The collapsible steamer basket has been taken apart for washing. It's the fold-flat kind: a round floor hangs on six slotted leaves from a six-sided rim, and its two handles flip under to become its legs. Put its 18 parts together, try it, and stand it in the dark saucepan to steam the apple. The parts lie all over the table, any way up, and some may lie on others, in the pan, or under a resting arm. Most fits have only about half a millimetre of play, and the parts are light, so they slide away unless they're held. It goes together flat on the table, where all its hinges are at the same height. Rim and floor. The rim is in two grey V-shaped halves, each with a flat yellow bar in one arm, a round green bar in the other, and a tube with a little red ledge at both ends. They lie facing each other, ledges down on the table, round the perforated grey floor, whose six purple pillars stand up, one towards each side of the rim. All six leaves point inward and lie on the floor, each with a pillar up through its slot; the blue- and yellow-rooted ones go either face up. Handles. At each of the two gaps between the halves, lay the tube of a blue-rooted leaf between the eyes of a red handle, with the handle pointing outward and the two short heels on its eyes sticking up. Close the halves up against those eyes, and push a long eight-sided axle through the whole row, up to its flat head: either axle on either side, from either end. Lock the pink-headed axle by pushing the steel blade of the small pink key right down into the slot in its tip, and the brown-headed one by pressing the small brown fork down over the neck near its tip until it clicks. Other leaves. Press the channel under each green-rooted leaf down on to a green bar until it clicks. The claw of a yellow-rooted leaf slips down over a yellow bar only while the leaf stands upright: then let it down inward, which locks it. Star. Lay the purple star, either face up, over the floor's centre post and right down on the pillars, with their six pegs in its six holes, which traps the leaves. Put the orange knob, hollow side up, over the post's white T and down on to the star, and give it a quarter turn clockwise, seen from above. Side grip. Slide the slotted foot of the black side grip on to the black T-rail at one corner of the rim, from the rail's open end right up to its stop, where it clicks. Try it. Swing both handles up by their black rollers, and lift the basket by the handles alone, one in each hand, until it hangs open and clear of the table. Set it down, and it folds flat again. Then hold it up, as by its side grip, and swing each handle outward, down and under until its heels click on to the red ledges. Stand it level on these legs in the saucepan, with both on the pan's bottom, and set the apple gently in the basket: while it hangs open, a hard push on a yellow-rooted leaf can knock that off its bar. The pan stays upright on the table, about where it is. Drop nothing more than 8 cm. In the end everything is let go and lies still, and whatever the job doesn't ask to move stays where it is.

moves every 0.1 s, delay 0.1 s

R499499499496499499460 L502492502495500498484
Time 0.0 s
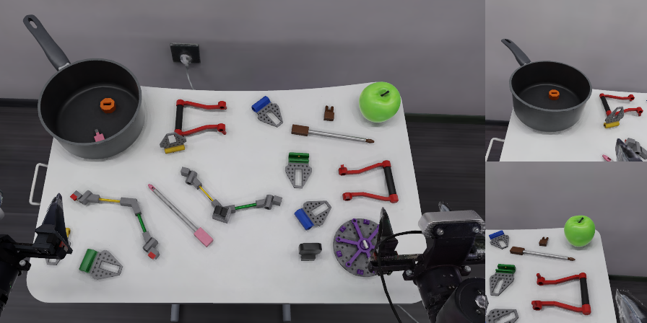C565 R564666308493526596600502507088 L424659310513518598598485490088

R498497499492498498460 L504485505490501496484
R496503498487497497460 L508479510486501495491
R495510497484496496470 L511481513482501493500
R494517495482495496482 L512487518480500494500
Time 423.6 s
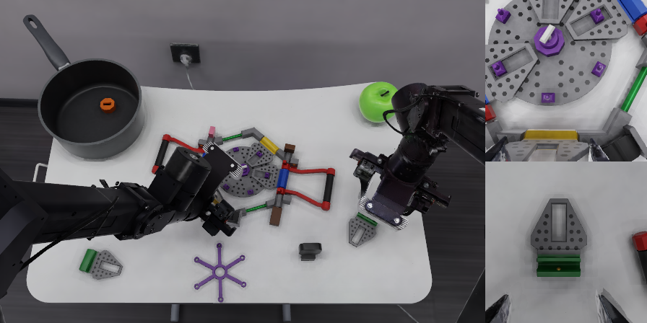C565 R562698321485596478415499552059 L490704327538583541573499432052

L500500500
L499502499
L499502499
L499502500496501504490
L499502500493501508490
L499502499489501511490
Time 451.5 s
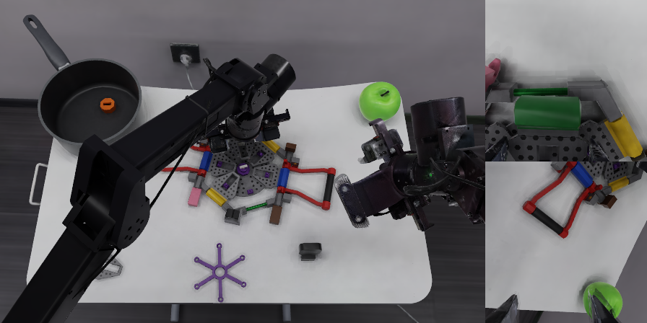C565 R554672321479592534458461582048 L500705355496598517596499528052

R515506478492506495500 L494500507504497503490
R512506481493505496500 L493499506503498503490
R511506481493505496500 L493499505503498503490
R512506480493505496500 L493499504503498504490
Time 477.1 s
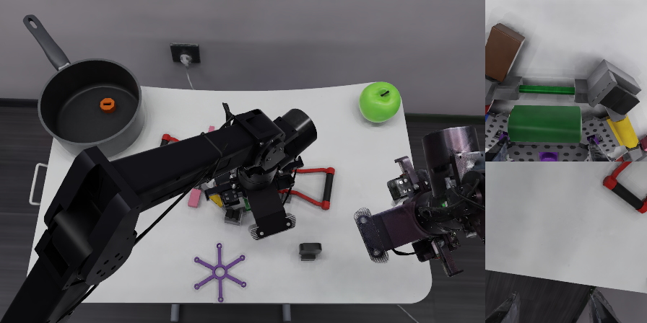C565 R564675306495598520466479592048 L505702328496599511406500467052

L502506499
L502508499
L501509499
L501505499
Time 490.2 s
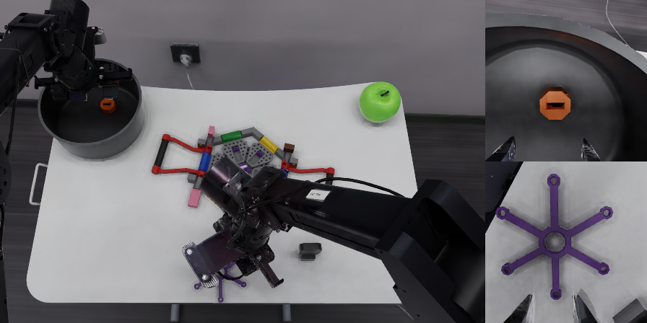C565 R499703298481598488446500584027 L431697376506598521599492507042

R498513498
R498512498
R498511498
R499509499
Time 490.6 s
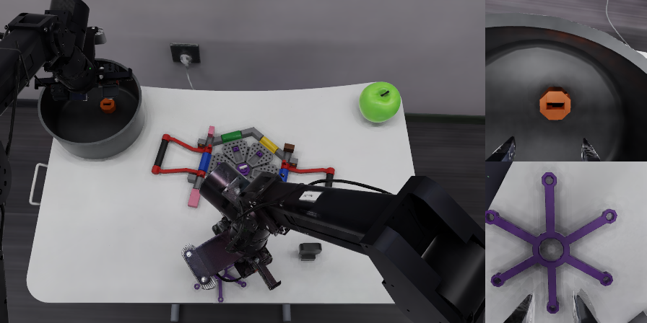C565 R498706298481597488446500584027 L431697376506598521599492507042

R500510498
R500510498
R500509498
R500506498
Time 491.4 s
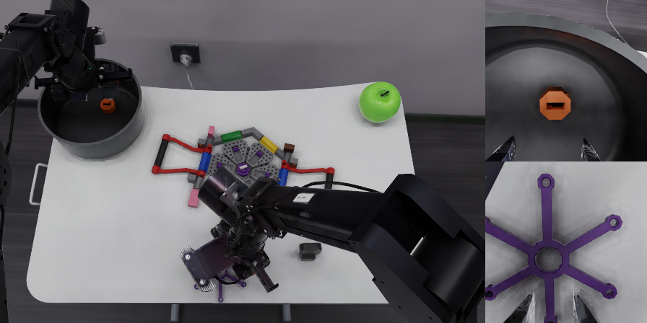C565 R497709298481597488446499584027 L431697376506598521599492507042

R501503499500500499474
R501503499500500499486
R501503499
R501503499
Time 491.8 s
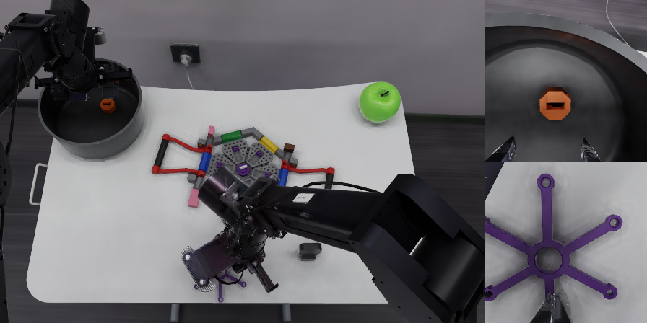C565 R497709297481597488446500584000 L431697376506598521599492507042

R501504499
R501503499
R501503499
R501503499
R501503499
R501503499
R501503500
R501502500
R501502500
R501500500500500500526
R500498500500500500526
R501499498500500499519
R503499495
R502499497
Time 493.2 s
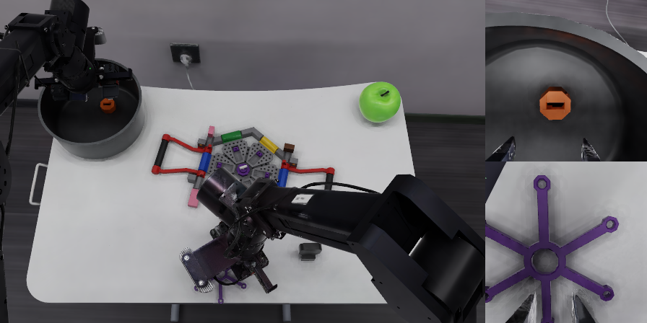C565 R497709297481598488446500584025 L431697376506598521599492507042

hold
R500498502
R500497502
R500497502
R500497502
R500497502
R500497502
R500498502
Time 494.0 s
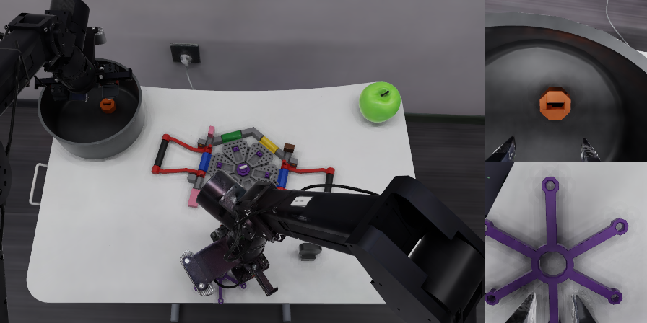C565 R497709296482598488446500584025 L431697376506598521599492507042

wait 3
R501500500
R501501500
R501502500
R500502499
R500503499
R500504500
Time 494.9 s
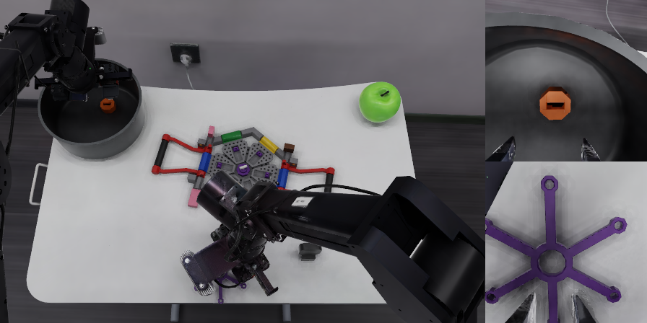C565 R497709296482598489446500584025 L431697376506598521599492507042

R500504500
R501505500
R501506499
R501506499
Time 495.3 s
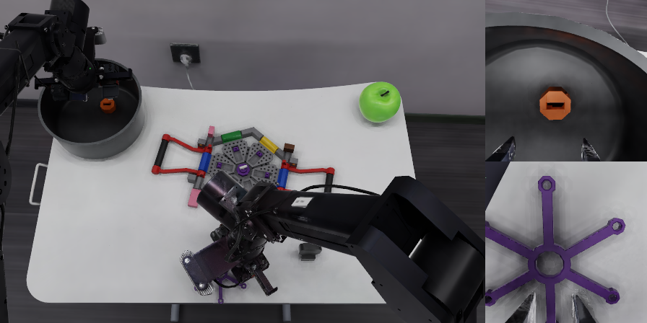C565 R497710296481598489446499584025 L431697376506598521599492507042

R501505499
R500500500
hold
hold
hold
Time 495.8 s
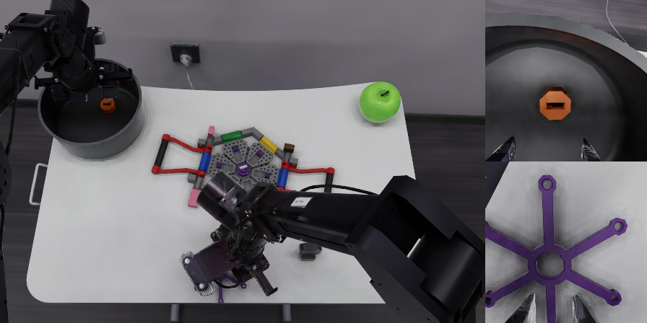C565 R497710296481598489446499584025 L431697376506598521599492507042

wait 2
R500502500
R500502500500500500475
R500501500500500500475
R500501500500500500487
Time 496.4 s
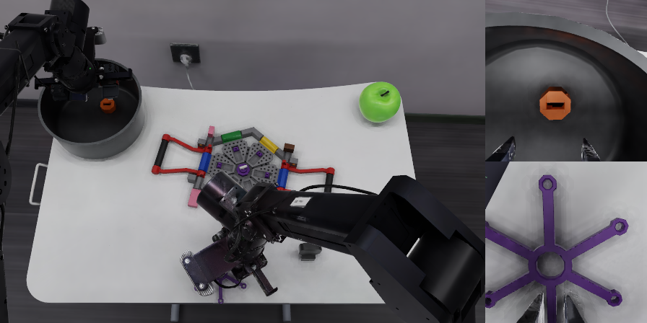C565 R497710296481598489446500584005 L431697376506598521599492507042

hold
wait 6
R500493500
R500485500
R500477507500504500496
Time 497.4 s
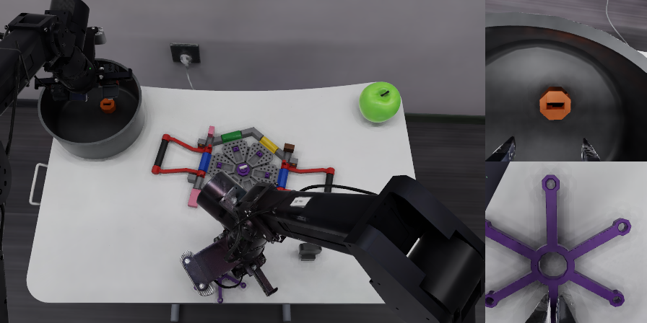C565 R498709296482598488446500584005 L431697376506598521599492507042

R499471515501507501496
R501473524500512500496
R504477531500516500496
R504486522500512500496
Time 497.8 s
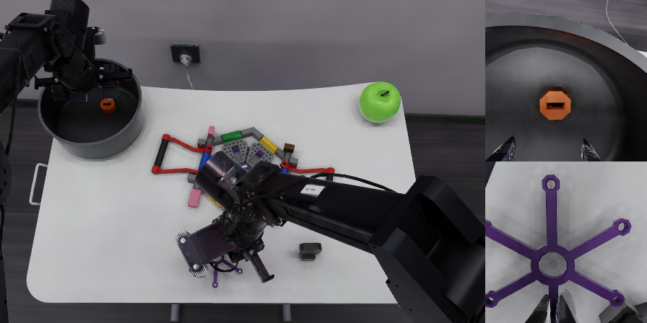C565 R496699305480598492458499591005 L431697376506598521599492507042

R505490522499513499496
R507489527499516499496
R508488534499518500496
R512490536500519500496
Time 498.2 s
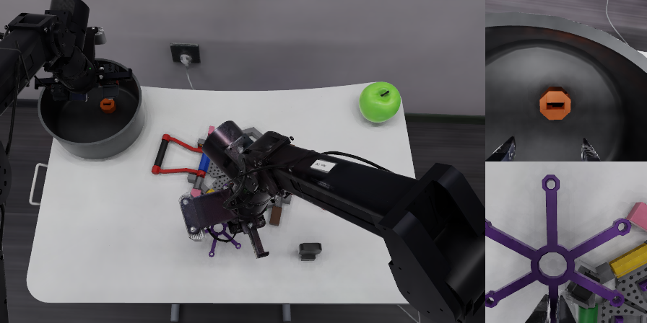C565 R498696315479598496475499597005 L431697376506598521599492507042

R513494534499519500496
R513495534499519500496
R514498535500519500496
R515500532500518500496
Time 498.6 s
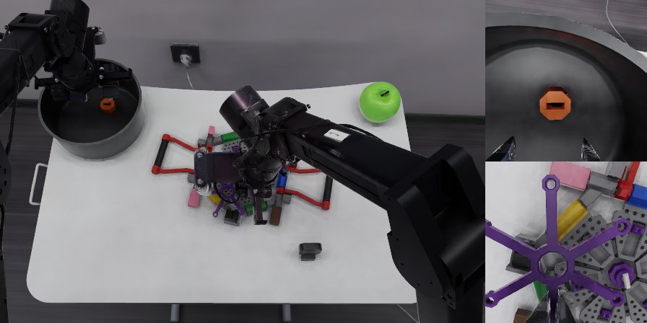C565 R503695329478598501500499600005 L431697376506598521599492507042

R510500520500512500496
R507504515500509501496
R506508513500508501496
R505509513500507501496
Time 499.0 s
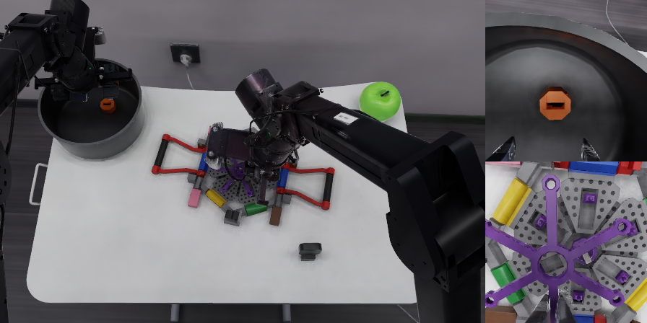C565 R507698336479598503514500599005 L431697376506598521599492507042

R505506513501506501496
R503503511501505501496
R502502509501504501496
R500503506
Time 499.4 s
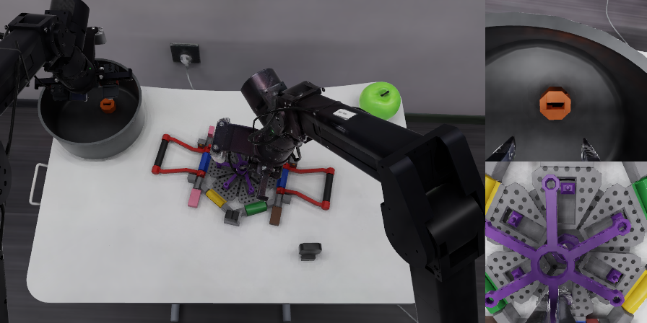C565 R508701339479598504520501598005 L431697376506598521599492507042

R500503504
R499504503
R499505502
R500504501
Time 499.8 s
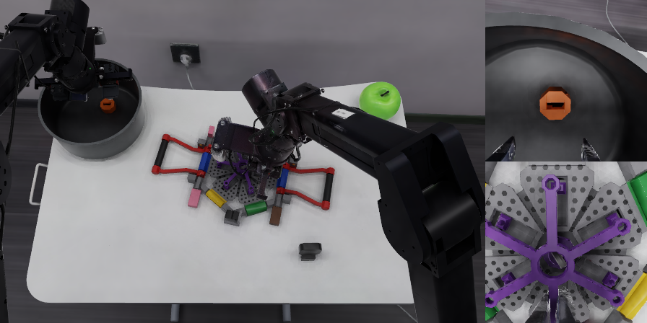C565 R508703340479598504521500598005 L431697376506598521599492507042

hold
R499498502
R499498501
R500498501
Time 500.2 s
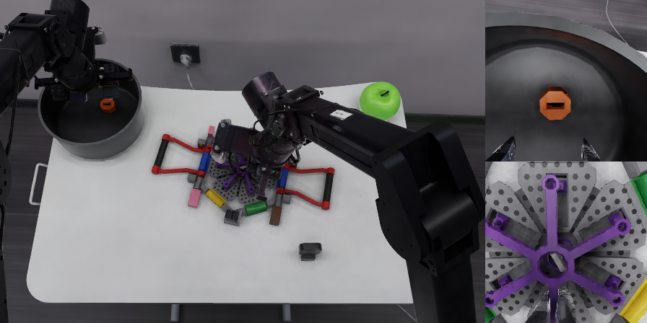C565 R508704340479598505521500598005 L431697376506598521599492507042

R500498501
R499498501
R499498501
R500498501
R500498501
R499498501
R499498501
R500498501
R500498501
R500498501
R499498501
R499498501
R500498501
R500498501
R500498501
R499498501
R499498501
R500498501
R500498501
R499498501
R499498501
R499497502
R499495504
R499496503
R500498501
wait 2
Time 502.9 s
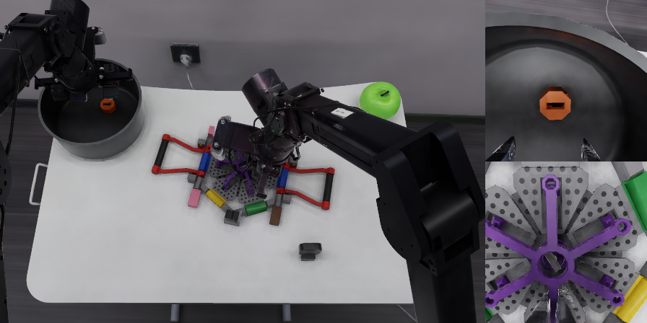C565 R508703341479598505521500598005 L431697376506598521599492507042

R500499500499499500496
R500500500
R500501500
R499502500
R499502500
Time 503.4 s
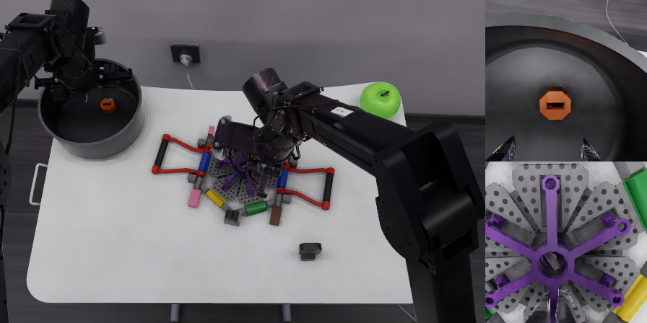C565 R509703341479598504521500598005 L431697376506598521599492507042

R498502500
R498502500
R499503500
R499505499
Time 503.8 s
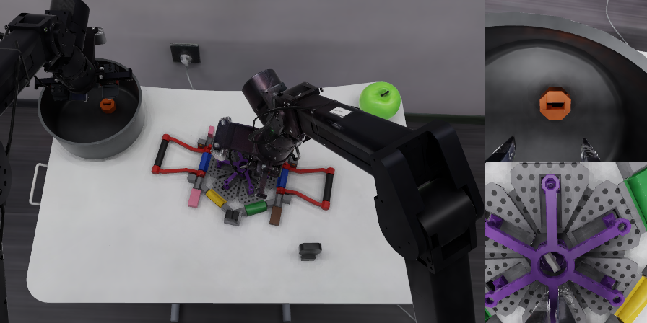C565 R508704341479598504521500598005 L431697376506598521599492507042

R500507498499499500496
R501508498
R502508497499499499496
R502508497
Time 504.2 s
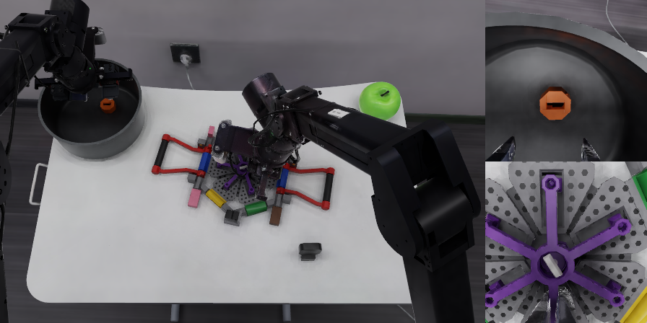C565 R509706340479598504521501598005 L431697376506598521599492507042

R502508496499500498496
R502506497
R503505497
R503505498
R500500500500500500496
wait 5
R500500500500500500514
R501500500500500500512
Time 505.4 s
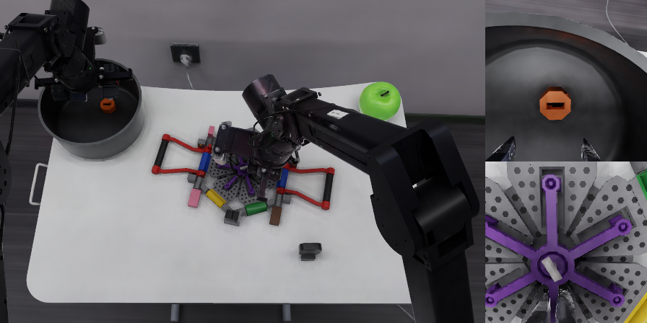C565 R509707340479598504521501598007 L431697376506598521599492507042

R500500499500500500508
R500500500
hold
hold
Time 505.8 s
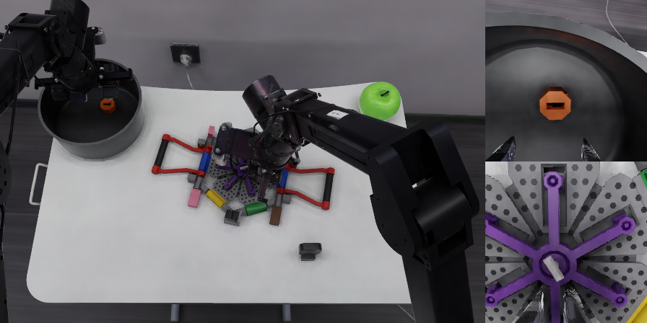C565 R509707340479598503521501598015 L431697376506598521599492507042

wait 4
L500503501
L501506501
L501508502
L500508502
L501508503
L501507503
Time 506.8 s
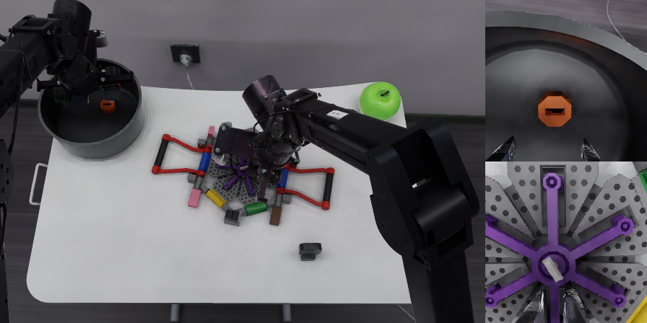C565 R509707340479598503521501598015 L431700376506598521599492507042

L501507503
L501506504501501500500
L501506504
L501504503
